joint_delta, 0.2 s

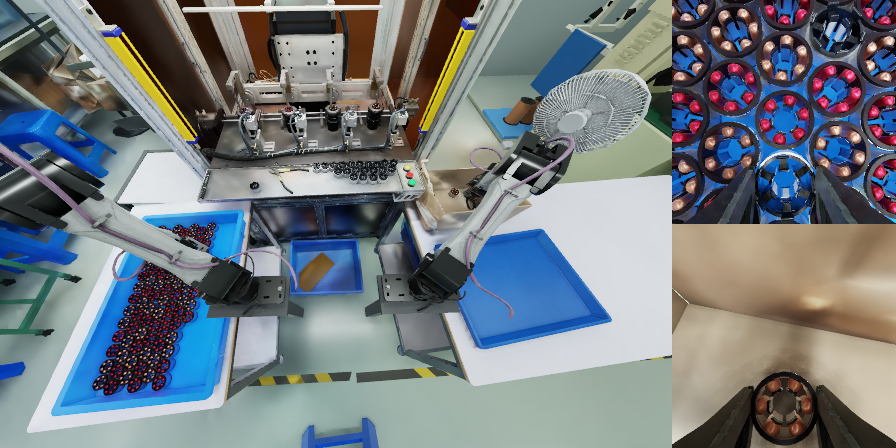R joints -42 151 85 14 16 19, 378 -637 -106, 26 -60 -76, -92 -40 0, 34. L joints 63 127 25 46 0 -1, 142 515 -95, 24 49 -84, 90 -43 0, 32. Camera -87 0 565, 47 -1 -88, -2 -100 1

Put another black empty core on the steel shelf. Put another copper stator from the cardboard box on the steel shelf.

R500450485466500500494 L500464499463500500495
